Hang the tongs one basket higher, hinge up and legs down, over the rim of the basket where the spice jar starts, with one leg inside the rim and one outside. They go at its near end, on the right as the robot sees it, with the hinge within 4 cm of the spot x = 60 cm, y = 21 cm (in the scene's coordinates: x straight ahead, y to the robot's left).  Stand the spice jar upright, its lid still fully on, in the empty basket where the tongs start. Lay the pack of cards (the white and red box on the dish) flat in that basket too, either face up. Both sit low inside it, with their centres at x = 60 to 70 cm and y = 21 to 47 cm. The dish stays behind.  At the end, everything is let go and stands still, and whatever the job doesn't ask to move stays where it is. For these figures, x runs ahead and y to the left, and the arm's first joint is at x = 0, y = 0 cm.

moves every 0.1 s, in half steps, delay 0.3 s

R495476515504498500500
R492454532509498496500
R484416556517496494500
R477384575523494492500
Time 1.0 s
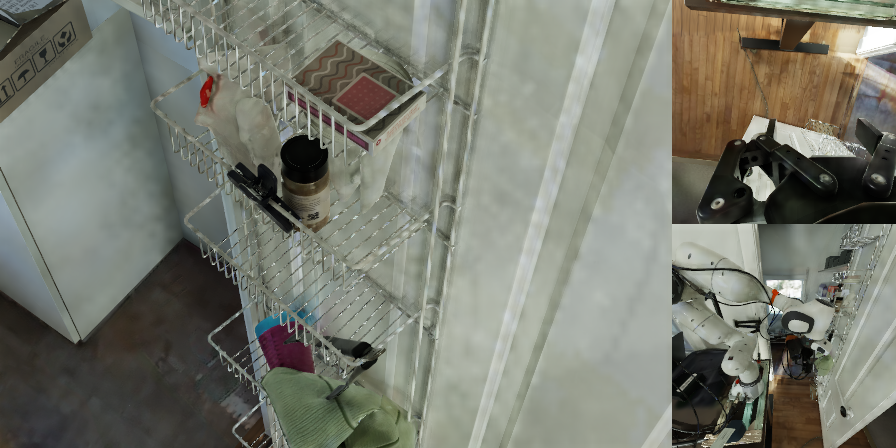C555 R529749273487599493410491542088e471646184

R469362584525494491500
R465354582525494491500
R463354583524494494500
R464356581524494494500
R465358582523494495500
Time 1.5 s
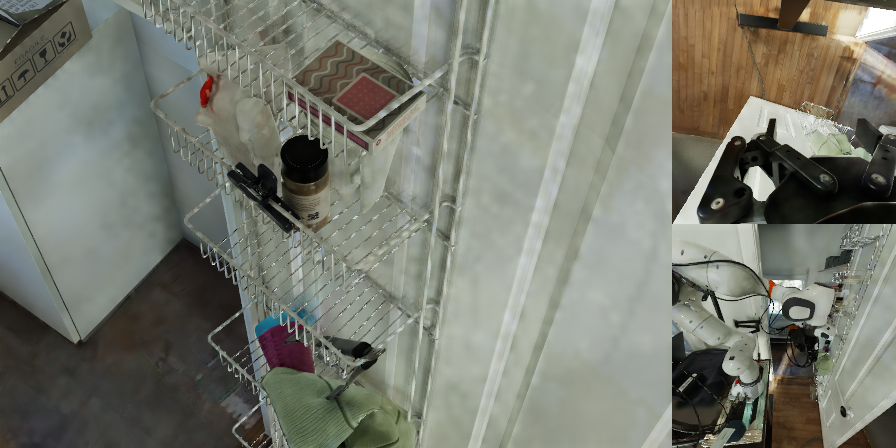C555 R526729288494600507407492536088e470647181

R467358581523494495500
R465360582523494495500
R466360584523494495500
R467362586523494495500
R469362589521494496500
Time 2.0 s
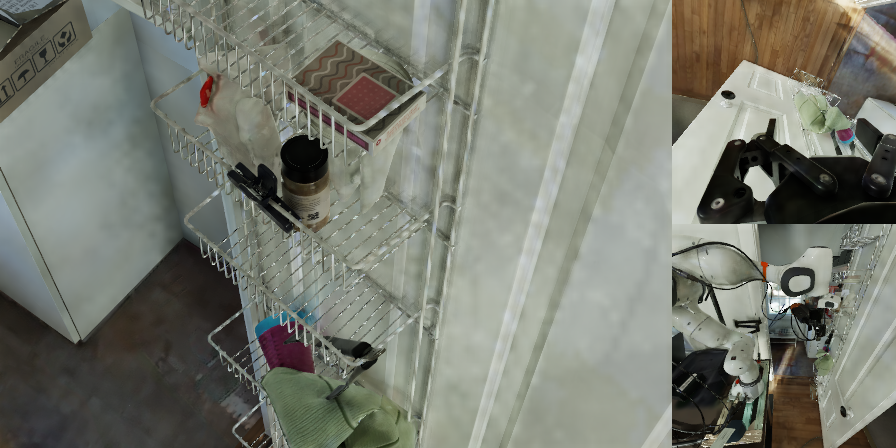C555 R521707302499597522405492531088e470648179

R473364594521494496500
R473364598523494495500
R474364603523494495500
R475362605524494494500
R473362606524492494500
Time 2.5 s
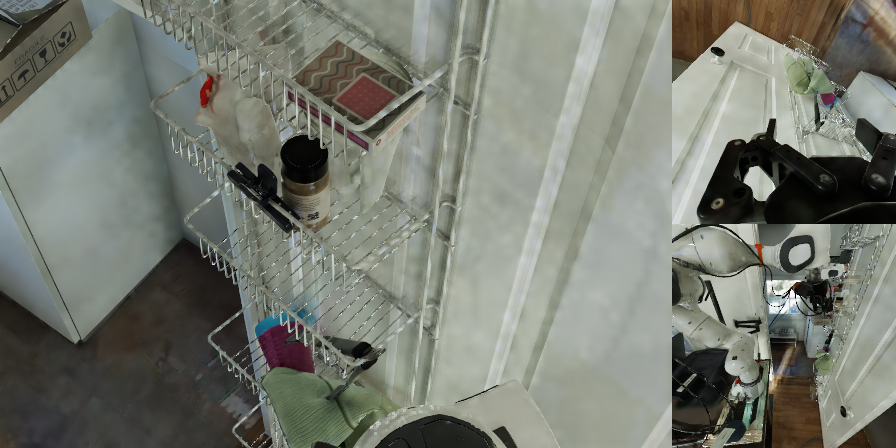C555 R516682316504593537404493526088e472647181

R473360606524492494500
R473360606524492494500
R473360606524492494500
R475360605524492494500
R475358605524492494500
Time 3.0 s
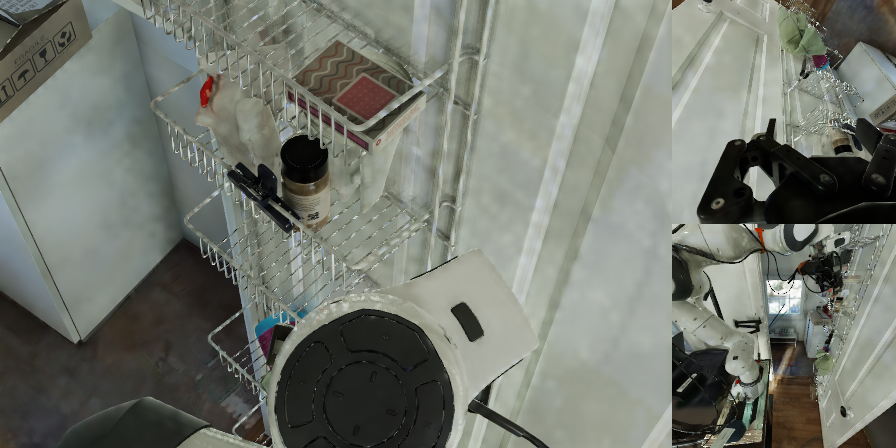C555 R511658331507585552402496520088e474644189

R478358605524494494500
R478358605524494494500
R481374596522494493500
R486388585519496492500
R495422563511498495500
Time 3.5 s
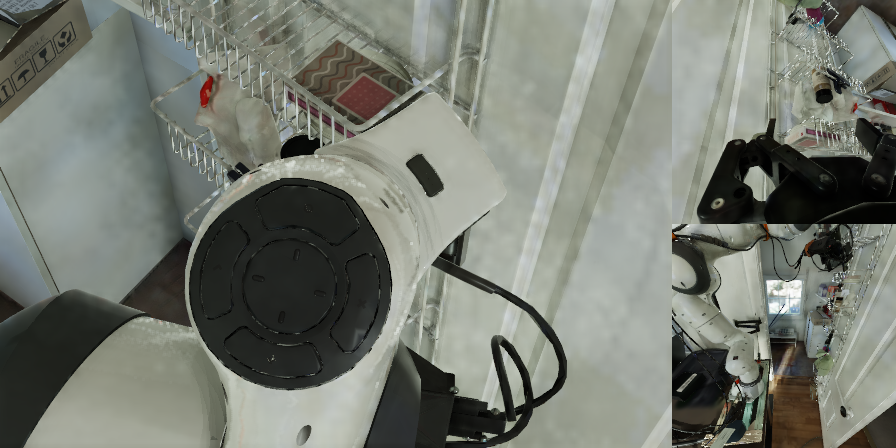C555 R505634347508575565401498515088e478641199

R499450543507500496500
R503472527
R504482517
R502484511
R501486509
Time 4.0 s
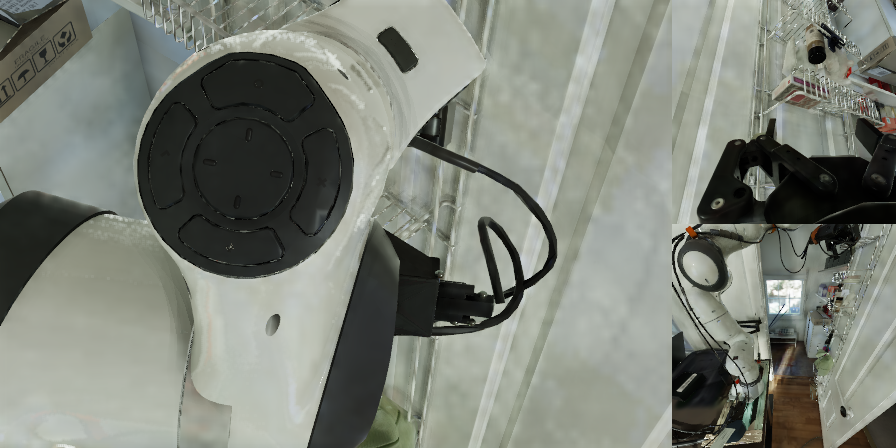C555 R503622357508570571401500512088e480640208

R500488507
R500494504
hold
hold
R500504496
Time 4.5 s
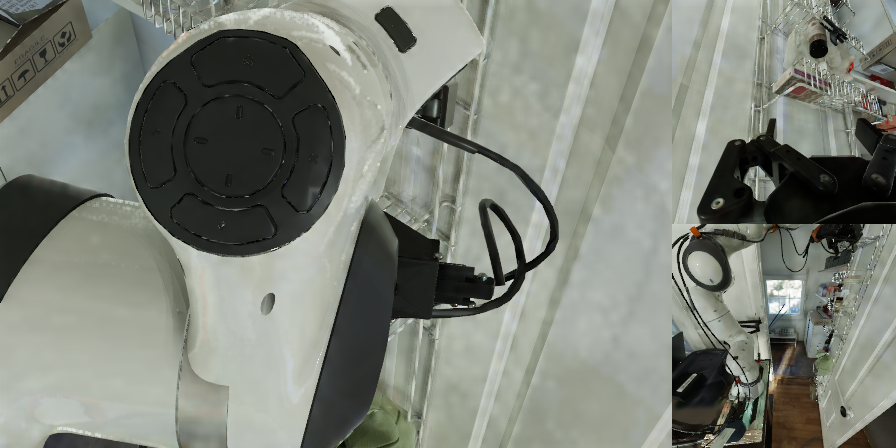C555 R503619358510569572401500513088e481640210

R500502496
R500502496
R500502496
hold
hold
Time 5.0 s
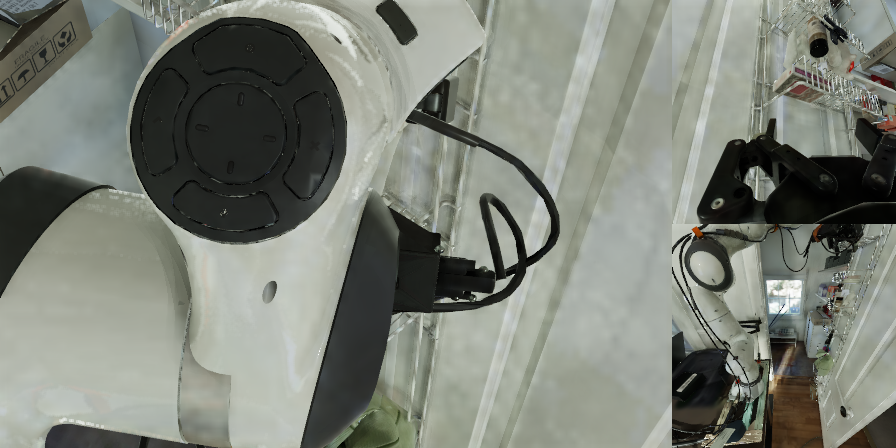C555 R504620358510569571401500513088e481640211

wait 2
R494504506501508497479
R489508517501518494479
R482512531501530490481
R477516546502540484491
R478518557504546483500
R480516565504548483500
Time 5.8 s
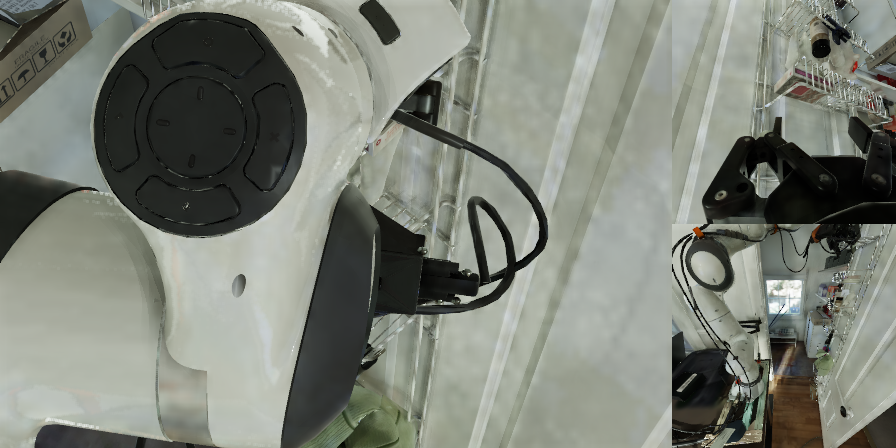C555 R502620359517570570402503520067e481640213

R483514566503548486500
R486510566503548486500
R485508569503548486500
R482510571504546488500
R491522578503540493500
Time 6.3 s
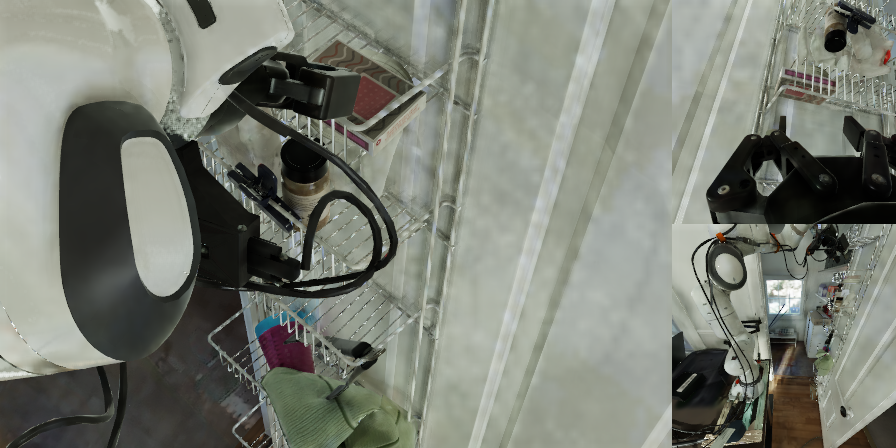C555 R497625366547565560415516550066e479641223

R500538581503536498500
R518554579500526504500
R529564574500520507500
R531556559497512509500
R527544542497506509500
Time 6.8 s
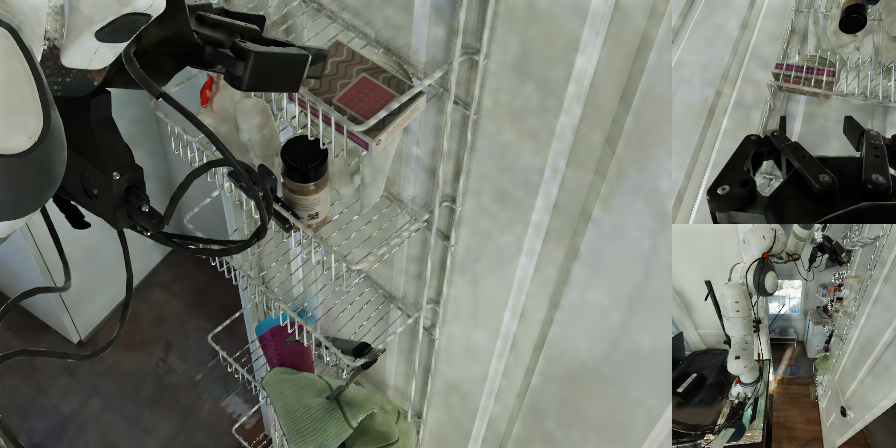C555 R497628376570556544436523573066e482646244

R518532531494502509500
R512526523494498509500
R509526518493496507500e504514524
R511528517491494508500
R513524508491494508500
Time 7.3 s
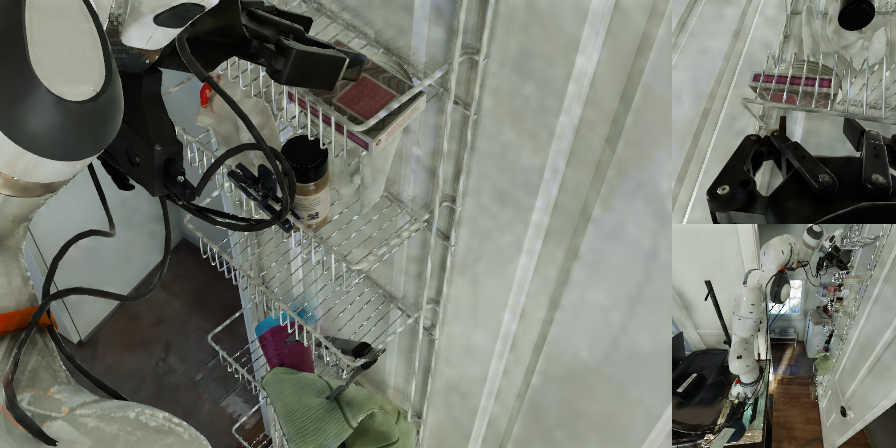C555 R504637383571560537441521578066e483651255

R516520502493492507500
R515514497493492504500
R512510497494490502500
R507504496497488499500
R505504497498488497500
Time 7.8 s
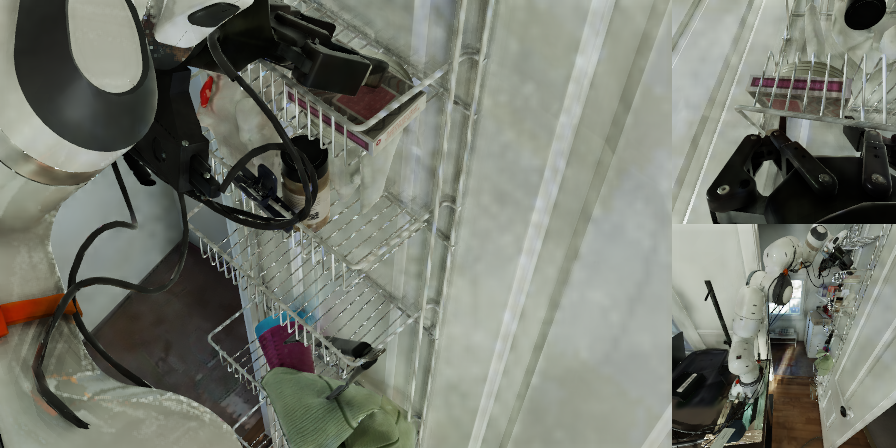C555 R509640384570563535442520579066e485652256

R506502494498488497500
R506504491497488495500
R502506492497488495500
R498506494495490496500
R494508494495490496500
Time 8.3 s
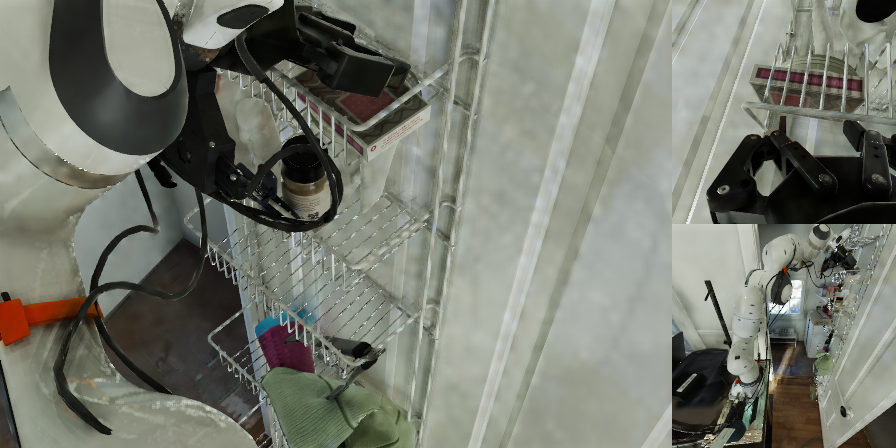C555 R512639384570562536441520579066e486651254

R491508497496490498500
R491508497496490498500
R491508497496490498500
R492508495494492499500
R495508496496494498500
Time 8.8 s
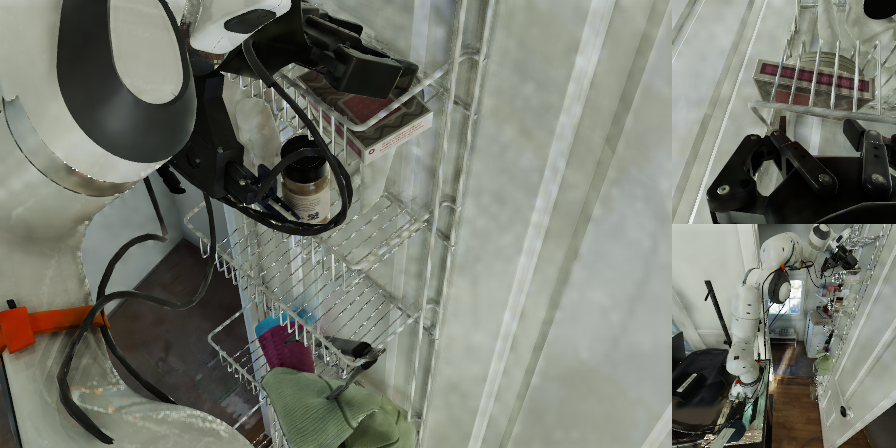C555 R513639383570561537440520578066e487650252

R497506499
R498504501
hold
hold
hold
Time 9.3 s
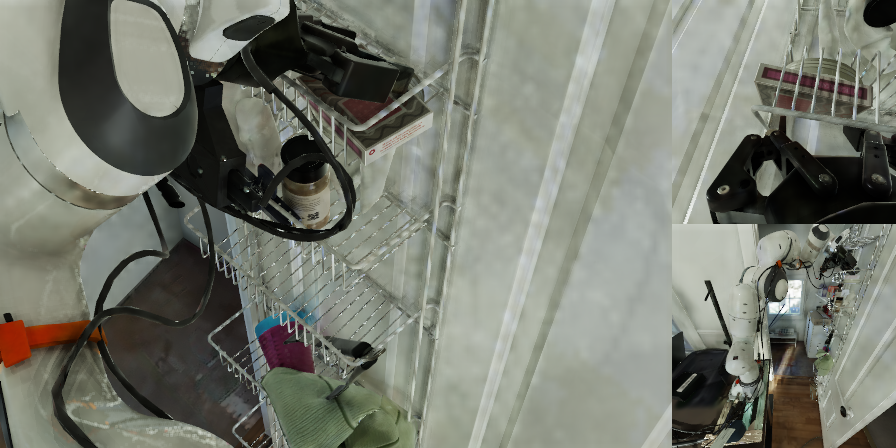C555 R512640383569561538438522575066e487648249

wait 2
R486482497503500501500
R471468492505500497500
R463456483509496496500
R461448477512492497500
R473454465516482499500
R484466458518470502500
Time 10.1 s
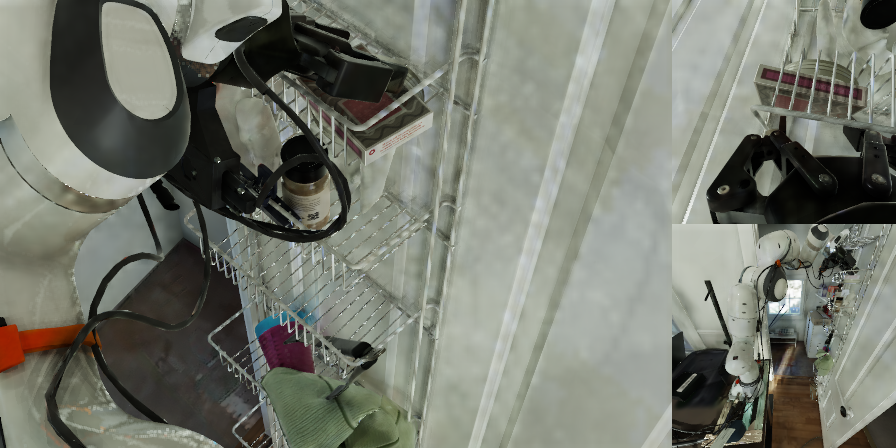C555 R508637382569560541437521574066e486646245

R501474442519464504500
R511478426518462502500
R515484416520462501500
R513486413521460503500
R513496418521458503514
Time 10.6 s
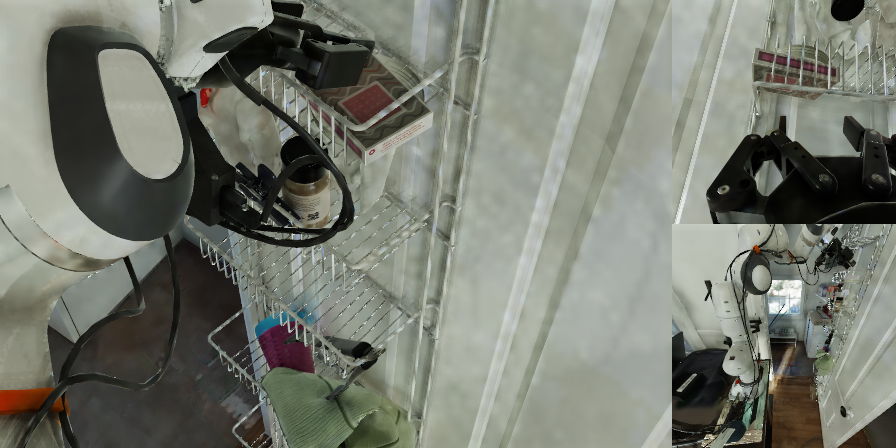C555 R503629379554558562421509560066e482642230

R515502424519456504514
R519516438518454502511
R522526450517450501500
R525534462517448501500
R524536468516446499500
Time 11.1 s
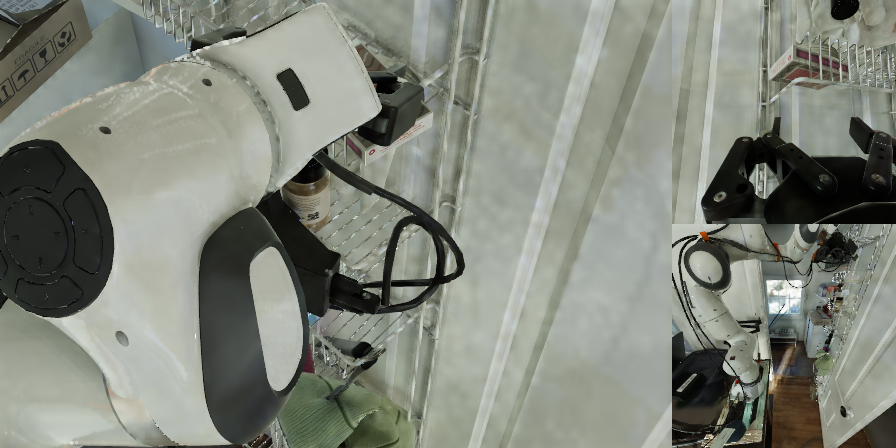C555 R507625368531549581407500536081e478640207

R522536471516444499500
R519532474515444497500
R514530474517442496500
R511526476517442496500
R501526483519440500500
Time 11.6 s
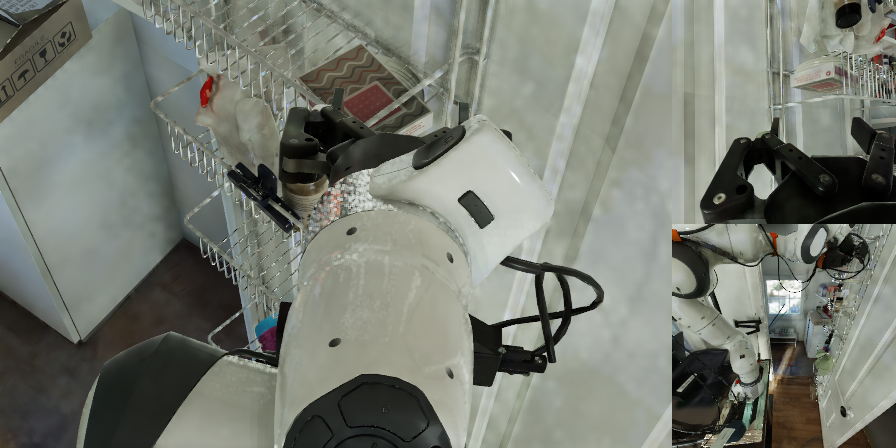C555 R516629361504539592400497505081e489642194

R495528489520440501500
R478534502519438504500
R468538513522438507500
R459538522523440509500
R459534524525442510500
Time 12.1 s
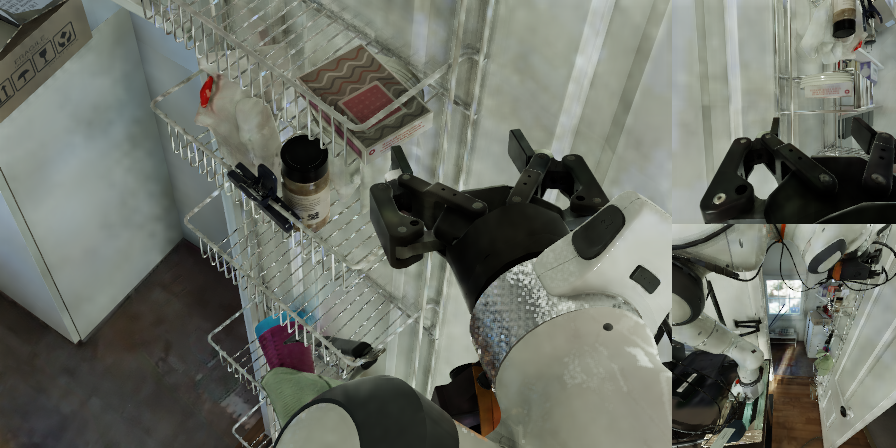C555 R524635357474527593404499474081e511648189

R456522528522450507500
R457510533519458507500e579538556
R456494536514470503500e545518554
R457486537510480501500
R461482535505488497500
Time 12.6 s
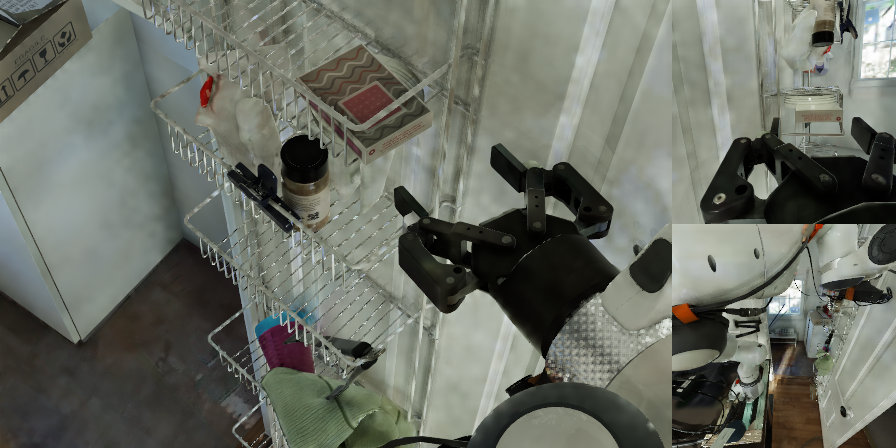C555 R521645361446513583416498446081e532656193

R464482533502490496500
R470484531502492496500
R474486534501494494500
R477488531501496494500
R479488533501496494500
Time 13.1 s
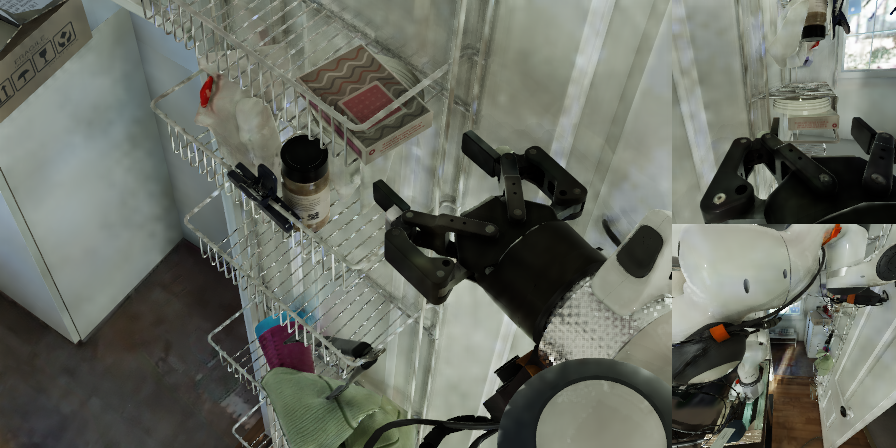C555 R517645364441509581419498441081e536659197

R478490536501498494500
R480490535501498494500
R483490533498498494500
R486490530498498494500
R488490529498498494500
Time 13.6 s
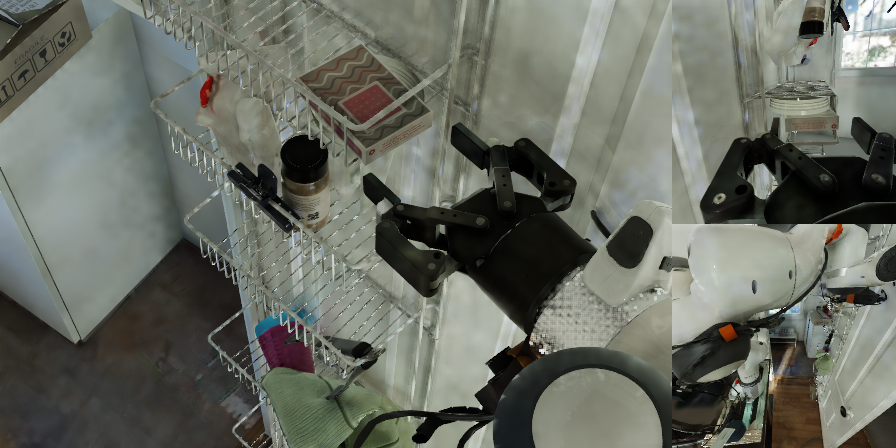C555 R515644365440508580420498440081e537659199

R487490528498498494500
R486490526498498494500
R486492523498498494500
R489496517
R495500508
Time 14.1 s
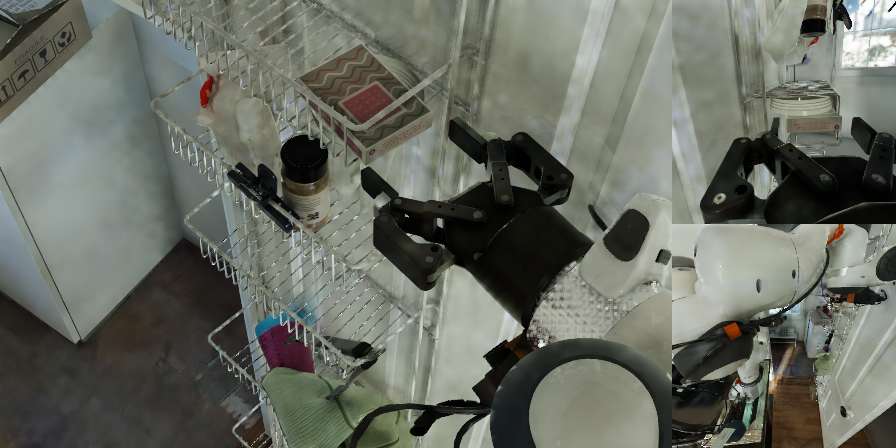C555 R514644367440509580420498440081e536658200

hold
R504500495
R505500492
R503500493
R500500493
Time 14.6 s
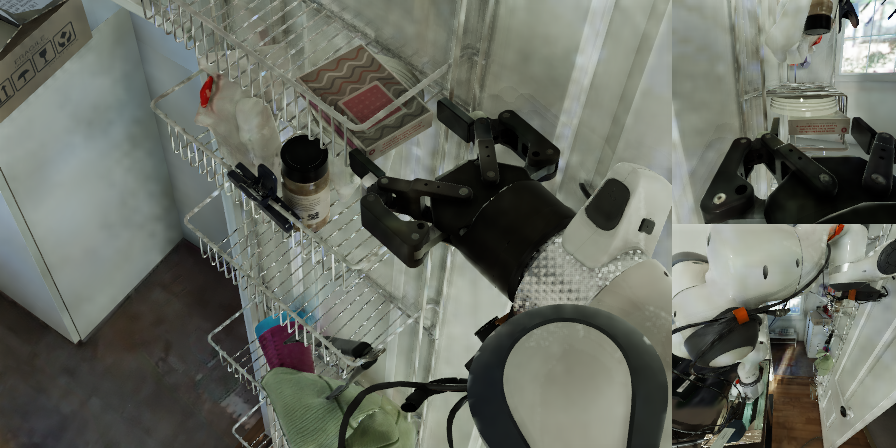C555 R513643370440511579420501440081e534656204

R498500494
R498500494
R498500494
R498500494
R498500494
R497502495
R495502496
R495504496
R496502498
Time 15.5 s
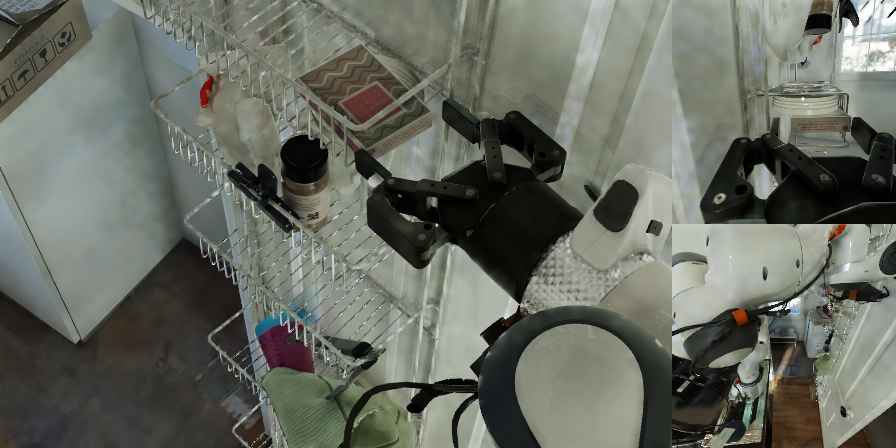C555 R514643369440511579420500440081e535656203

hold
hold
hold
hold
hold
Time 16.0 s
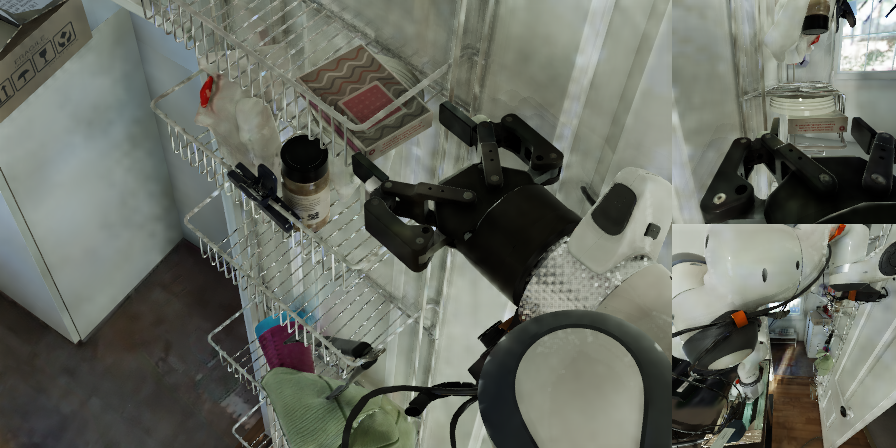C555 R513643369440510579421500439081e535657203

R501502502500502500474
R501502502500502500474
R501500502500502500477
R501500502502502499486
R501500502502502499489
R501500502502500499489
R501500502500500500489
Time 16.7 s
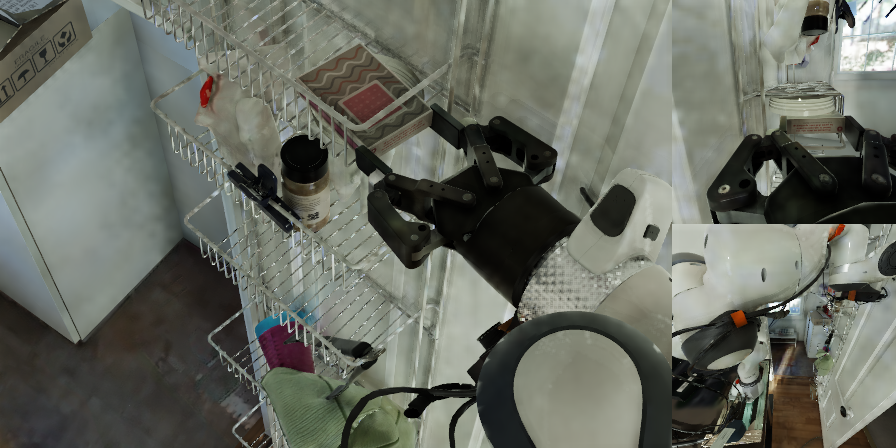C555 R513643369440511579420499439065e535657203

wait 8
R503490501
R503482501
R515480490
R526478481
R539482461
R546484442
R552486426
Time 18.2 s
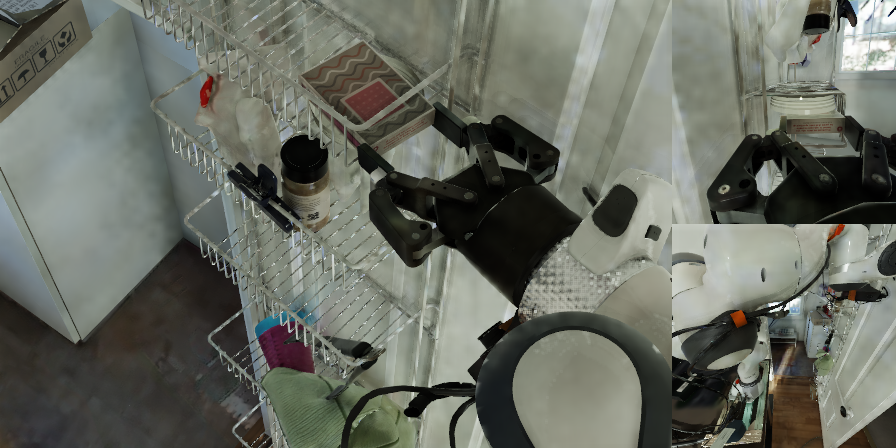C555 R515643368441510580420500441065e535657201

R553488416
R541494421
R535500418498498501490
R533506414497500499490
R524508423
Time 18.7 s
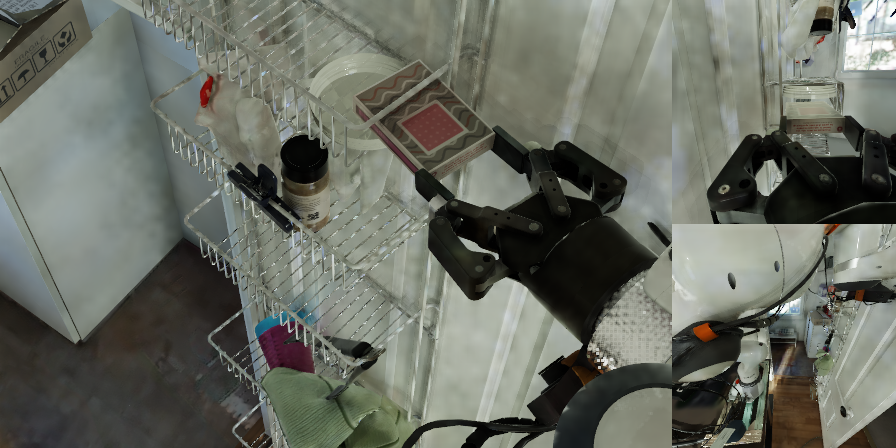C555 R526640358442510581419500441065e535659194

R490522433492514498490
R455536446486528497490
R427552457481540496490
R413564466477548494490
R415572472475550495490
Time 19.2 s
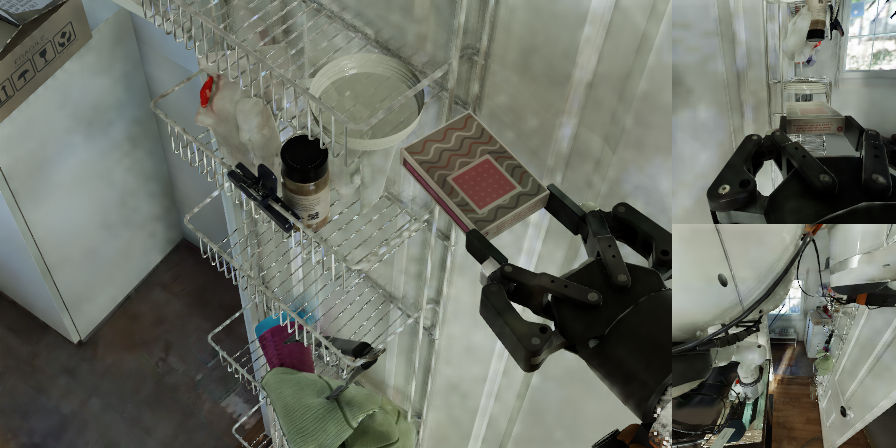C555 R531641346446511584416499446065e530661181

R423576474475552495490
R432580475476554496490
R438580478476556496490
R441580479476556496490
R446578480476556496490
